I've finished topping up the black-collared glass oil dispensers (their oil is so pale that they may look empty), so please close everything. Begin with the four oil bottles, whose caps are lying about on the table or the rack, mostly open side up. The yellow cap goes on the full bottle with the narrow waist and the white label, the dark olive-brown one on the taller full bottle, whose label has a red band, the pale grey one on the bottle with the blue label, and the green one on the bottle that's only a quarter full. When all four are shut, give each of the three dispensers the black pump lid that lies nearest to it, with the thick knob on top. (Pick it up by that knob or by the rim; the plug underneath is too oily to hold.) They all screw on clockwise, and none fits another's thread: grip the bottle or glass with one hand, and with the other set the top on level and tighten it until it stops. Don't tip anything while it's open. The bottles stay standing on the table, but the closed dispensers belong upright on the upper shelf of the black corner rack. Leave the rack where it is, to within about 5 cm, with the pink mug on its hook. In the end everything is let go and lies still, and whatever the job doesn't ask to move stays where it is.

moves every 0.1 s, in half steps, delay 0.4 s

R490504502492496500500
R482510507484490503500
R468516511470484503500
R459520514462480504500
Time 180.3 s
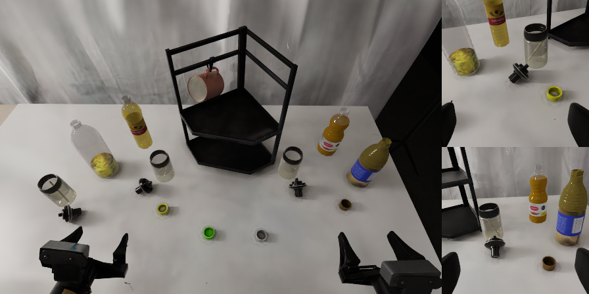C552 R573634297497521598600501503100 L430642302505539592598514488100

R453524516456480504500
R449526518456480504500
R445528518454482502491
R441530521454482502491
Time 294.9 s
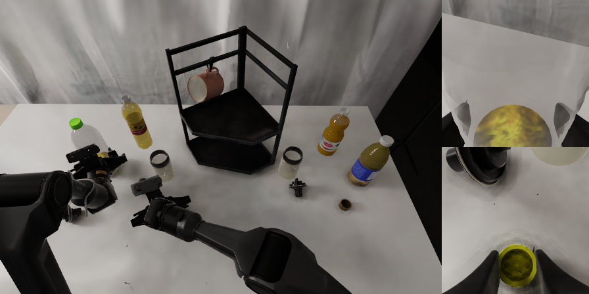C552 R452680332479588543589499545032 L396660372459535584590500544075

L496490506
L494488506506500504500
L494488506504500504500
L494488506
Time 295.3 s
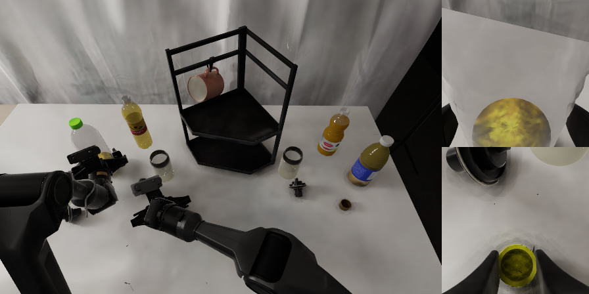C552 R452680332479588543589499545032 L396662371460537584590500544097

R500490498 L504488490
R500480498 L513486475
R502464496 L524482451502498500500
R506450494 L533478434500498496500
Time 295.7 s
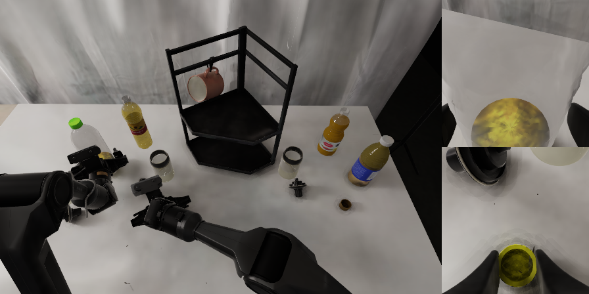C552 R452680332479588543589499545032 L397662371460537584590500543099

R508438492500502502500 L535474426497496486500
R508434492 L533474428495494476500
R512436493500502508500 L533482440490494462500
R518444495500502510500 L534492452486494455500
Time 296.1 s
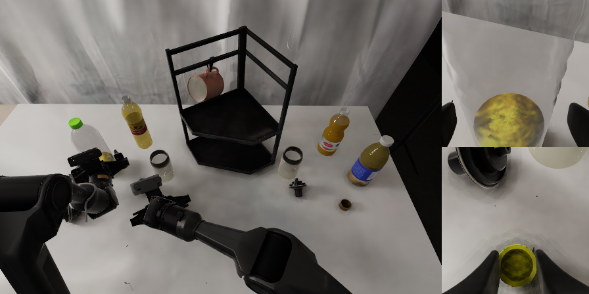C552 R452678332479588543589499545032 L399660367460536584590500543099

R524450501503504516500 L538498464484496449500
R526454509503506522500 L545500470484496447500
R529456515505506528500 L551496476484498447500
R531458517505506530500 L555490482486498447500
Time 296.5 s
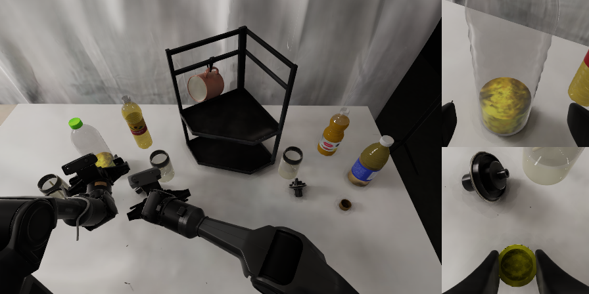C552 R453668332477586545590501544032 L405654357463542583589490545099

R533460515505506532500 L561482485488500446494
R533460513505504532500 L565480485490502446494
R533458511505504532500 L571478485490502446490
R533456511505502532500 L573476487488502446493
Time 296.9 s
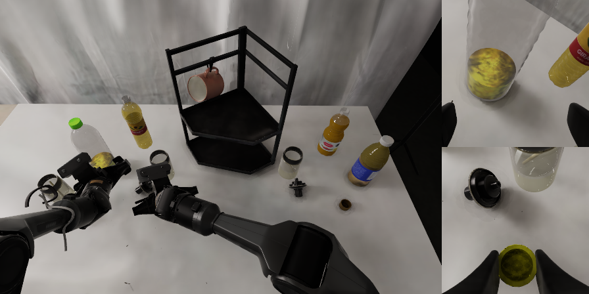C552 R457662333469583547590510542032 L413654352475557578583470548099

R533454511505502532500 L575474487486502447491
R533454511505500532500 L575472487486502447494
R534454508503500532500 L573470485484502449491
R534456508503500532500 L571470483482502451493
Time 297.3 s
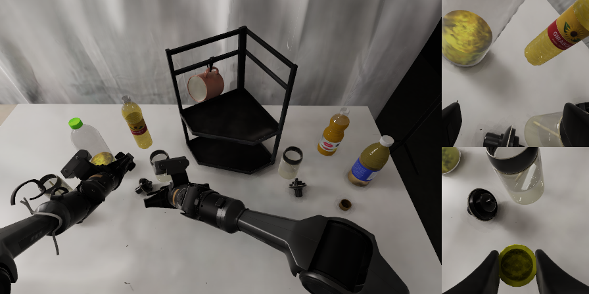C552 R463657335457575550588524540032 L424651350494566575571451550089

R536456506503500532500 L573468481482504451491
R536456506502500534500 L575466481482504449494
R536456504500498534500 L573462481480504449491
R536456502499498532500 L573460481480504449494
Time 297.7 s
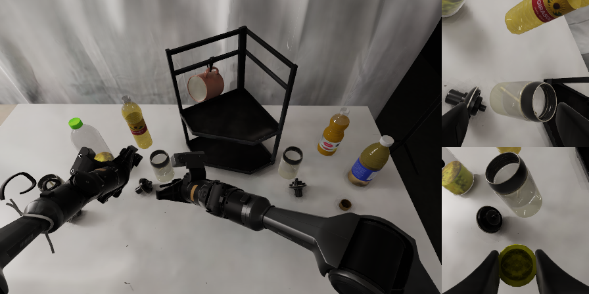C552 R468651337445566552584538540032 L436647348513571569555436554077

R538458500499496530500 L573458479480504449491
R538458500501496530500 L573458479478504449494
R538458502499496532500 L573454479478506449493
R538456500499496530500 L573454481478506449500
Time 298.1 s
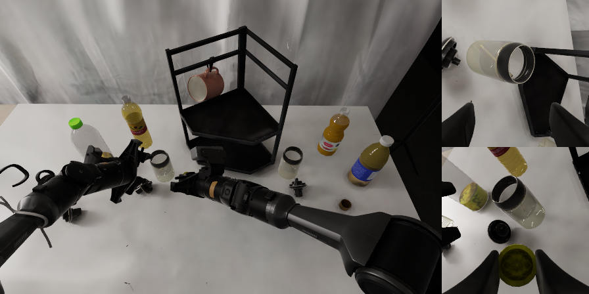C552 R474645339435555553576551540032 L448642345533572562538430560066

R538456500499494530500 L573456481476506451500
R538456498499494530500 L571458481474506451500
R540458498499494528500 L571458481472508451500
R540458496499494528500 L573458479472510451500
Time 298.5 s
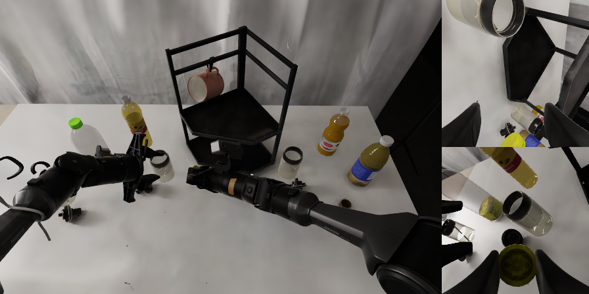C552 R480639340426543552566563541032 L460635342552567553520430568056

R540458496499494528500 L573456479472510451500
R540458496499494528500 L573456477472512451500
R538460496497494528500 L569456479472512453500
R534464494497496524500 L563458481476512457500
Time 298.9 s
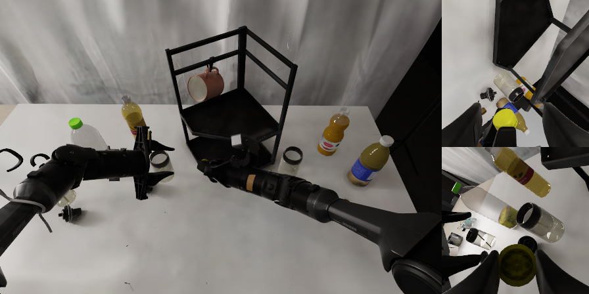C552 R486632340419531549554573542032 L470629340568558545504436577055

R528470495499496520500 L553462484480510465500
R522476495499498516500 L546472488485508473500
R518478495501498512500 L540480490487508479500
R516482495500498510500 L536486494491506484500
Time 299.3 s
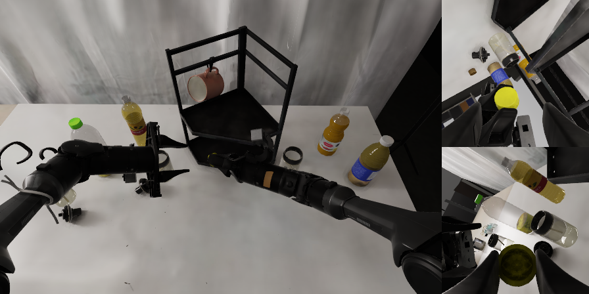C552 R492627341414520547541581542032 L480622337582546535493448585055

R514484495500498508500 L532488495491506486500
R514486495500498508500 L528488495493506486500
R512486495498498508500 L526488497493504488500
R512486495500500508500 L526488497493506488500
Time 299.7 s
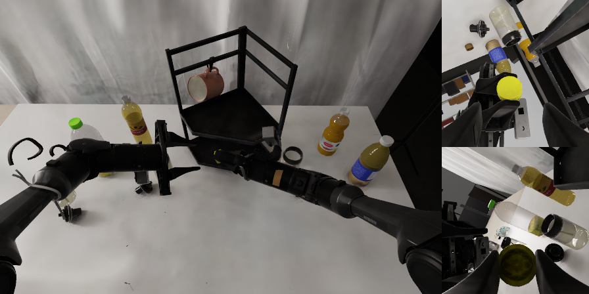C552 R495623341412513545534584542032 L487619336588538530489455589055

R512488495500500506500 L524488497495506488500
R508490496 L518490497496504490500
R506492498 L514492495498504492500
R504494496 L510492494498504494500
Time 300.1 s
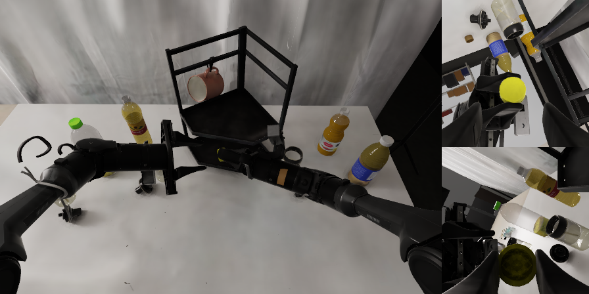C552 R496622341411510544530586542032 L490618335589535528488459590055

R504494498 L508492496498504494500
R504494498 L508494496498504494500
R504494498 L508494496498504494500
R502496498 L506494496
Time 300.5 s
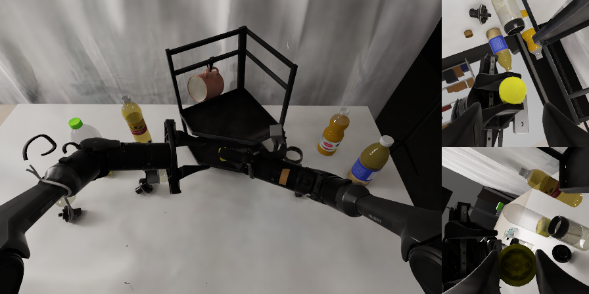C552 R497621340411509544529586542032 L492618335590534527488460591055

L504494496
L502496498
hold
hold
